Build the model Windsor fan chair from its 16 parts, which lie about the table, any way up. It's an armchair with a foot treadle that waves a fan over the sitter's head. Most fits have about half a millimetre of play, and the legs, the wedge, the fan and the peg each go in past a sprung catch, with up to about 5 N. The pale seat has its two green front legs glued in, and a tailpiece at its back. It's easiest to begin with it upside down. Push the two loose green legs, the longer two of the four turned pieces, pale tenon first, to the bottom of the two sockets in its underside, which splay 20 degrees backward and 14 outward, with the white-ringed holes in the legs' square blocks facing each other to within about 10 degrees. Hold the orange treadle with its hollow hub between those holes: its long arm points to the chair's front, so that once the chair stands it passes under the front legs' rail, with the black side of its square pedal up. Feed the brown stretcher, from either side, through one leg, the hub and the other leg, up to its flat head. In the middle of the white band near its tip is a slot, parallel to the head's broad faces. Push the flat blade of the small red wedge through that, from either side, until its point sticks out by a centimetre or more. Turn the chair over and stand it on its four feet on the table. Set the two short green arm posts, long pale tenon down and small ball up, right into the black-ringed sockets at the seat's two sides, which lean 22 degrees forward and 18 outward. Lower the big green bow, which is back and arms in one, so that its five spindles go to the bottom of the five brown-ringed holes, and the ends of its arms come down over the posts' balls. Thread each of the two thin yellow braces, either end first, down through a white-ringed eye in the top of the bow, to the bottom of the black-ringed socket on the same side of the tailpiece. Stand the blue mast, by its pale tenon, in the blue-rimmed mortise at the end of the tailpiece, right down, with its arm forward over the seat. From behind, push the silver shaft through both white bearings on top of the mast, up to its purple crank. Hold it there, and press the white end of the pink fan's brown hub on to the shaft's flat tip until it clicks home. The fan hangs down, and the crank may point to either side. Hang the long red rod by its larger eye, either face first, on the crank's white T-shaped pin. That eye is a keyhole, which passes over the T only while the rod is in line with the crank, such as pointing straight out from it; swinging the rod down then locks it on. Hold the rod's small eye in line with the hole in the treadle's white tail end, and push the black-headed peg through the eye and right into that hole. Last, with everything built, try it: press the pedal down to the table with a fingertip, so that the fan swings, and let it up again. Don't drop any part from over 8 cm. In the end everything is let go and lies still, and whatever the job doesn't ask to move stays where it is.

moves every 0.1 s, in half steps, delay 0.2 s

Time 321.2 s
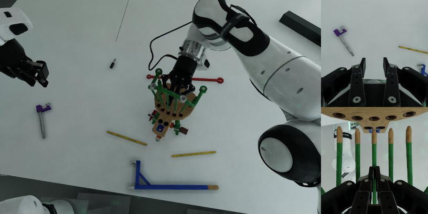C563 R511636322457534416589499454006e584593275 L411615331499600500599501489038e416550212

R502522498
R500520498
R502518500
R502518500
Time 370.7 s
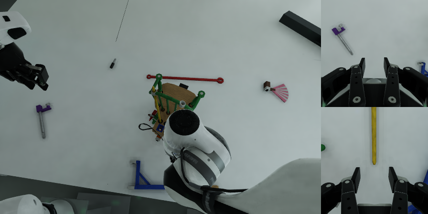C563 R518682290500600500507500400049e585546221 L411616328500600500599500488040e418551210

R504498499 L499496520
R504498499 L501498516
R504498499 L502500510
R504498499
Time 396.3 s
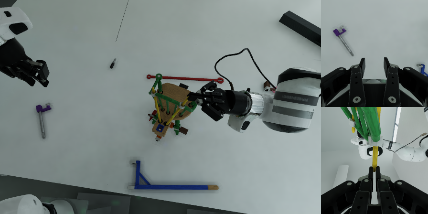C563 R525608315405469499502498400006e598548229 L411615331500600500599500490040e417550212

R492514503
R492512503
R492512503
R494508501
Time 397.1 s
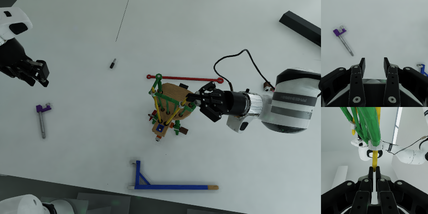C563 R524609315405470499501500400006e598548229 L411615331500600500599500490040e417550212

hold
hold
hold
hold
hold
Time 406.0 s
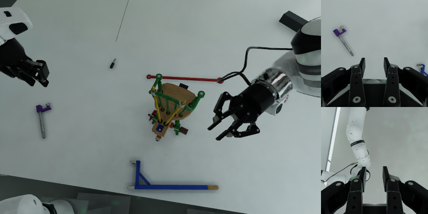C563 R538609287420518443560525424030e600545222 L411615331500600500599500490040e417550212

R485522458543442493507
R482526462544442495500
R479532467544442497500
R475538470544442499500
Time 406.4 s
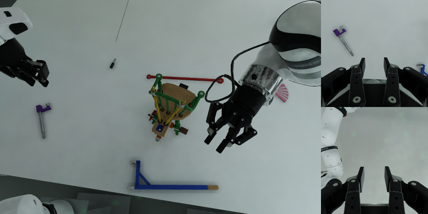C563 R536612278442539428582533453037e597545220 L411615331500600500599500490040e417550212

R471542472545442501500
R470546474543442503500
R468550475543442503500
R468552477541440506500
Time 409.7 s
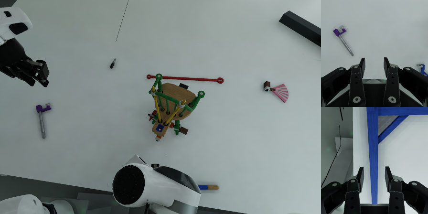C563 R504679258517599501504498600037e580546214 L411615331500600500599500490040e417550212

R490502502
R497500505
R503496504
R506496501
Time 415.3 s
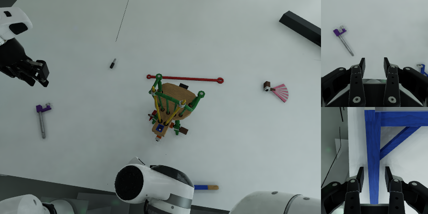C563 R502690258517599499503500600037e575549222 L411615331500600500599500490040e417550212

R502496500
R502496500
R502496500
R500496500
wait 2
R502496500500500500462
R502498500500500500462
R502498500500500500463
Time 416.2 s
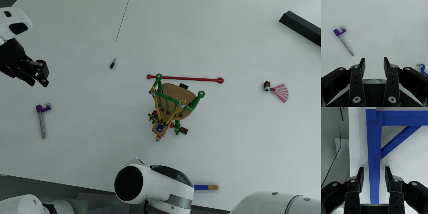C563 R502689258517598499503500600037e576549222 L411615331500600500599500490040e417550212

R502500500500500500478
R502502500498500500483
R502502500498500502483
R500502498500500502483
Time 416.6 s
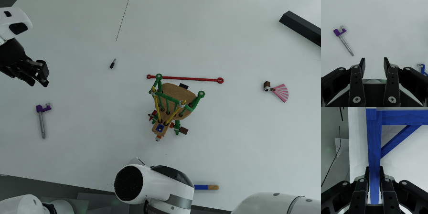C563 R502689258517598500503500600016e576549222 L411615331500600500599500490040e417550212

hold
R499502496
hold
hold
hold
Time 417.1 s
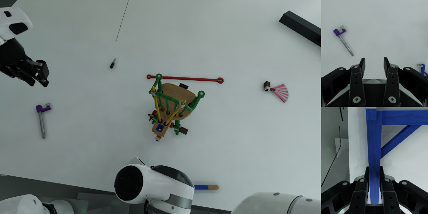C563 R503689258517598500503500600016e576549222 L411615331500600500599500490040e417550212

hold
hold
hold
hold
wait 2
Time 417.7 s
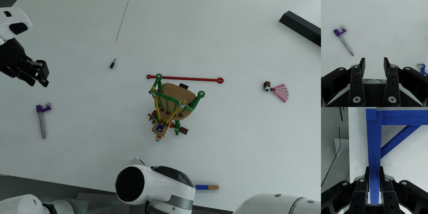C563 R503689258517599500503499600016e576549221 L411615331500600500599500490040e417550212

R500492500
R500484500
R502462498496500503490
R506440497493500505490
R511416494488502516490
R519398495484502525490
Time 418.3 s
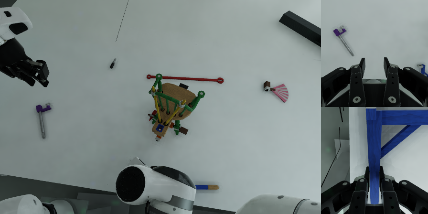C563 R502688258515599500503500600016e577548220 L411615331500600500599500490040e417550212

R522388497483504533490
R520384501482504541490
R513382508485504545490
R506382511487502549490
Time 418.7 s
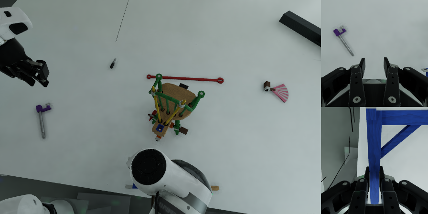C563 R502675258501600491504509600016e585545210 L411615331500600500599500490040e417550212

R496382513492502550490
R486382512492504552490
R480380515494504554490
R479378520496504553490
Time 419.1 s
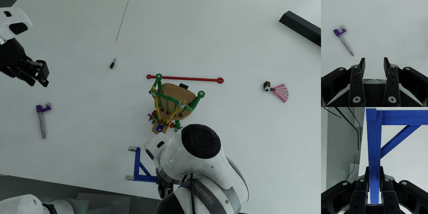C563 R503661262479597488503513599016e595543198 L411615331500600500599500490040e417550212

R480378527501506555490
R479378532503508554490
R480378538506510554490
R482378541510510553490
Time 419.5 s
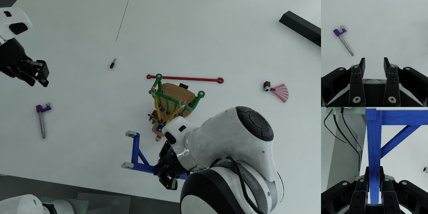C563 R501644268454588489503514599016e604544191 L411615331500600500599500490040e417550212

R485380545512512553490
R487382547514514552490
R489384548514518550490
R492386550514520548490
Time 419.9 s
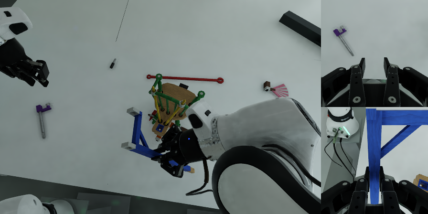C563 R499627276432573498506509599016e611545187 L411615331500600500599500490040e417550212

R496390549515522546490
R498394549515522546490
R500402549515526546490
R502406548515528544490
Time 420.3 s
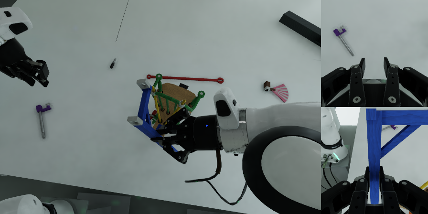C563 R499611286417554512516502599016e617546185 L411615331500600500599500490040e417550212

R499416547512530541490
R495420547512530539490
R492434550510526535490
R490446552507522529490
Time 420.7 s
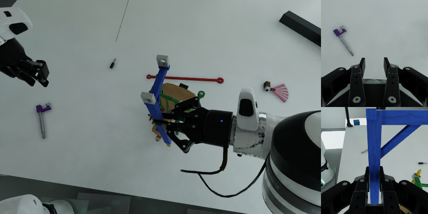C563 R502600295411532533534498594016e621548185 L411615331500600500599500490040e417550212

R487460543505514519490
R487472545502508512490
R485478543501504508490
R480482542501500508490
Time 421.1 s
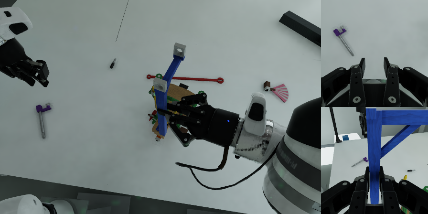C563 R504595299413520544545499589016e621548184 L411615331500600500599500490040e417550212

R478484542501500508490
R476486542501498508490
R478486542501498506490
R479484544501498508490
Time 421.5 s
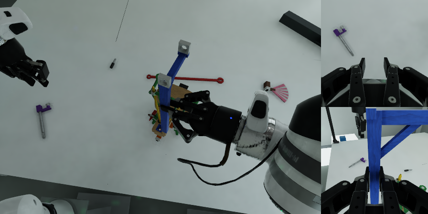C563 R506595302413520546547499589016e620547184 L411615331500600500599500490040e417550212

R478484542501498508490
R477482536501496508490
R475480532501496506490
R474480528501496506490
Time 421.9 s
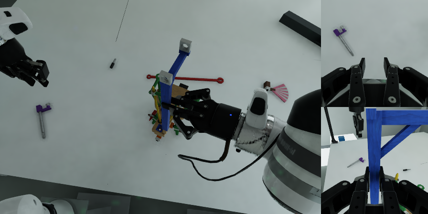C563 R506596304414520546547500588016e619547185 L411615331500600500599500490040e417550212

R474478526503496506490
R474480526503496506490
R477486524
R483494521
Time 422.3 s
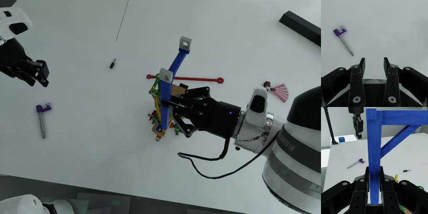C563 R506596305413519546547500588016e618547186 L411615331500600500599500490040e417550212

R490500512
R495500505
hold
R505494493
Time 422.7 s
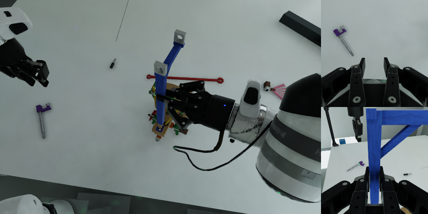C563 R503594308412518545545500589016e616545189 L411615331500600500599500490040e417550212

R505494491
R505494491
R505494491
R505494491
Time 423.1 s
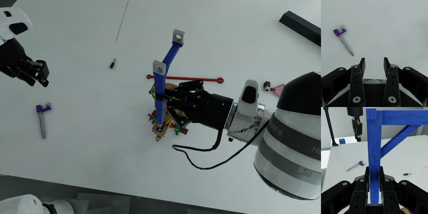C563 R503595309412518545545500589016e615545190 L411615331500600500599500490040e417550212

R505494491
R505496491
R505496491
R505500491
R503504493
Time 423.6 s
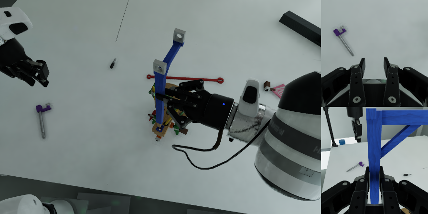C563 R503594309412517545546500589016e615545190 L411615331500600500599500490040e417550212

R503506493
R501506496
R500504498
hold
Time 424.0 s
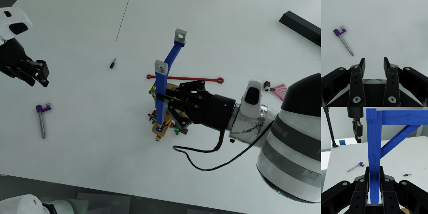C563 R503593308412517545546500589016e616545189 L411615331500600500599500490040e417550212

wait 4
R500502502
R498504502
R498510502
R496516501
R496518501
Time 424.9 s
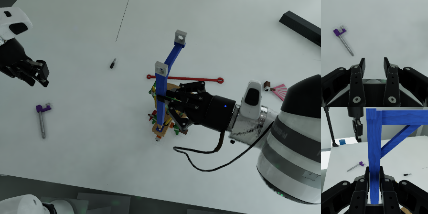C563 R503594308412517545546500589016e616546189 L411615331500600500599500490040e417550212

R494518503
R494516503
R495512505
R495510505
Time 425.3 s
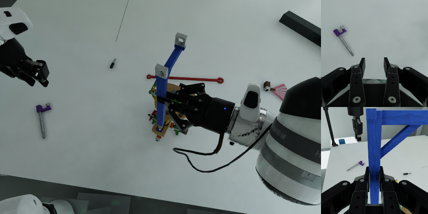C563 R503596307413517545546500589016e616546188 L411615331500600500599500490040e417550212

R493508505
R493508505
R493508505
R493508505
R495508507
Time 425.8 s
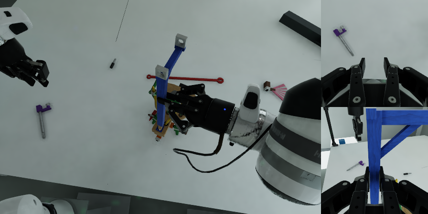C563 R503596307412517545546500589016e615545188 L411615331500600500599500490040e417550212

R495508507
R495506507
R495504507
R497500505
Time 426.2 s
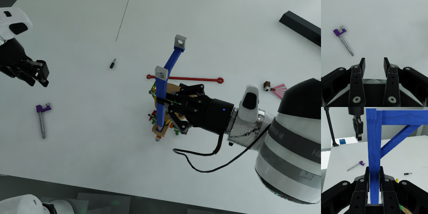C563 R503597307412517545546500589016e615545189 L411615331500600500599500490040e417550212

R499496504
R499492504
R499492504
R499496504
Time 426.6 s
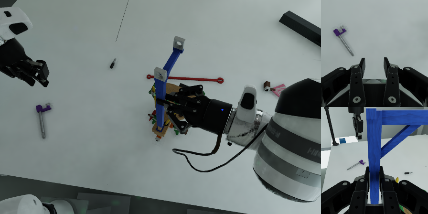C563 R503598307412517545545500589016e615545189 L411615331500600500599500490040e417550212

hold
hold
hold
R502502500
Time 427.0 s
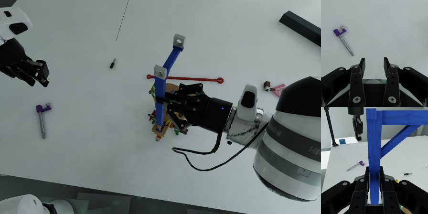C563 R503597308412517545545500589016e614545189 L411615331500600500599500490040e417550212

R504502497
R502500498
R500500498
hold
hold
hold
hold
R504500499
R504500499
hold
R502500498
hold
hold
hold
hold
hold
R503500495
R502500498
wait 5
R500502498
hold
R500506498
R502510500
R502516500
R502518500
R500520500
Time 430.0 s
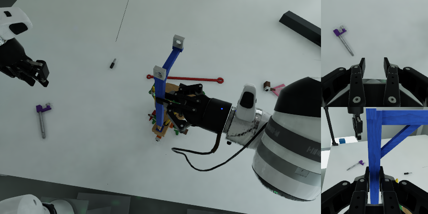C563 R503598308412517545546500589016e614545190 L411615331500600500599500490040e417550212

R498520500
R498522500
R496524501
R496528501
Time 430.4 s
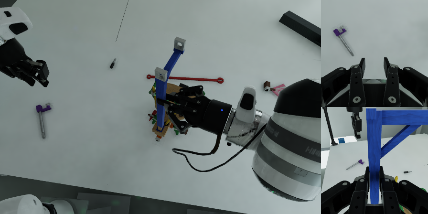C563 R503599308413518546546501589016e614545189 L411615331500600500599500490040e417550212

R496530501
R494530501
R494528501
R492520503
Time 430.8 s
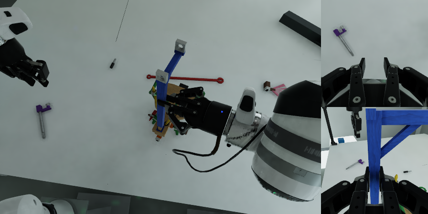C563 R504600308413517546547500588016e614545189 L411615331500600500599500490040e417550212

R492516503
R492514503
R492512503
R494510503
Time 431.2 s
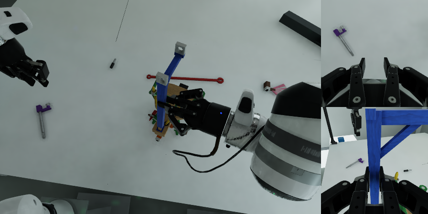C563 R504602308413518546547500588016e613545190 L411615331500600500599500490040e417550212

R494506503
R496500503
R496496501
R498494500
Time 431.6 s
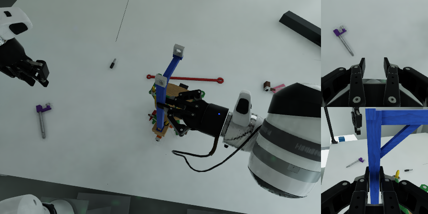C563 R503604308412518545546500589016e612545191 L411615331500600500599500490040e417550212

R498494500
R498494500
R500494500
R500496500
hold
R500500500
R500506500
R500510500500500498514
R500514500
R500520500500500498506
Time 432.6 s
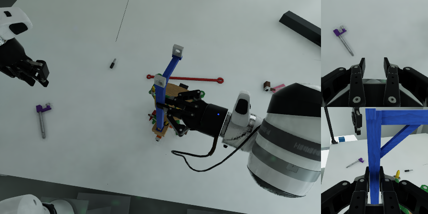C563 R503604308412517545546500589016e612545191 L411615331500600500599500490040e417550212

R502524502
R505530503499502496492
R504534501
R504534499
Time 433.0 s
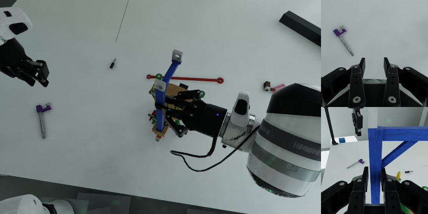C563 R502604308412516545546500589022e612544191 L411615331500600500599500490040e417550212

R506532499
R506528499
R508524497
R508522497
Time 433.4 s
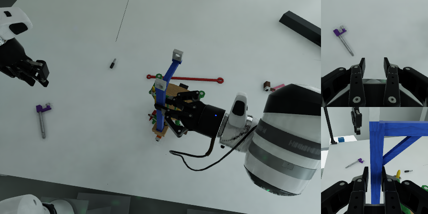C563 R502605308412516546546499589022e611544192 L411615331500600500599500490040e417550212

R508520497
R508520497
R506518497
R504514497
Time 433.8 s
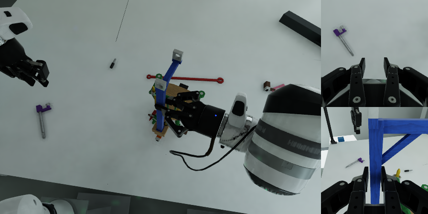C563 R502606308413517546546500589022e611544192 L411615331500600500599500490040e417550212

R502508498
hold
hold
hold
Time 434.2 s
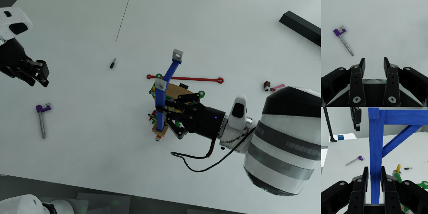C563 R503608308413518546546500589022e610544192 L411615331500600500599500490040e417550212

hold
R500500500500500500477
R500500500500500500477
R500500500500500500478
R500500500500500500483
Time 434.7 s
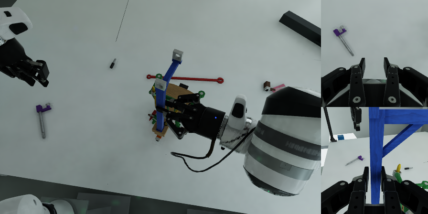C563 R503608308413518546546500589019e610544192 L411615331500600500599500490040e417550212

R500498500500500500483
R500500500500500500483
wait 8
L493498493502504502500
L486496486502510502500
L471496472507526505500
L455494461509538507500
L443496448512546510500
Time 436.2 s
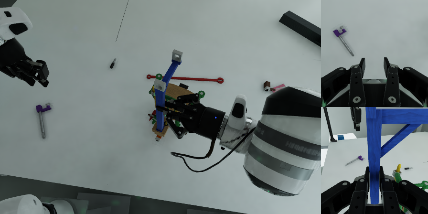C563 R503608308413518546546500589016e610544192 L411615331500600500599500487040e417550212

L434500442514550514500
L434506444515554516500
L435512448515556518500
L438518453515556518500
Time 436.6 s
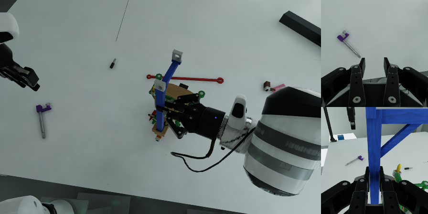C563 R503608308413518546546500589016e610544192 L406614328500600502595501469040e416551208

L439522457513556518500
L441526463511556519495
L442528467511556519495
L445528470509556519495
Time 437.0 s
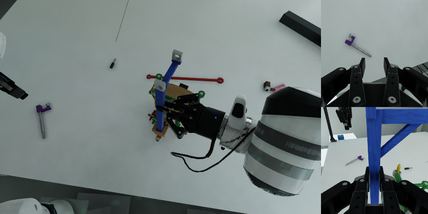C563 R503608308413518546546500589016e610544192 L397616322495600508580509441040e414554199

L447530474509556521500
L448532478509558521500
L450534482509558521500e463532443
L453536483507558519500
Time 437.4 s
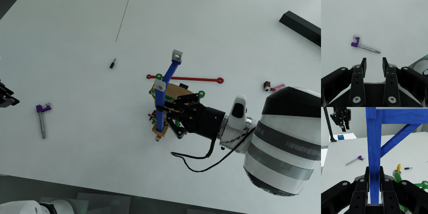C563 R503608308413518546546500589016e610544192 L390619320491599512560515422035e411557194

L455538487507558519500
L458540490507558519500
L459542494507556519500
L461546496505556519500
